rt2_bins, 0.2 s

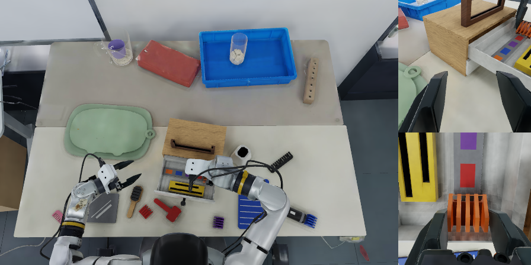R 279 -69 75, 2 17 -99, 99 -16 0, 36. L 294 172 123, 53 -81 -25, -84 -55 1, 45. Camera 56 -44 1085, 35 1 -94, 1 -100 -1

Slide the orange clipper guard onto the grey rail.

0 128 128 128 127 128 128 102 128 128 128 128 128 128 111
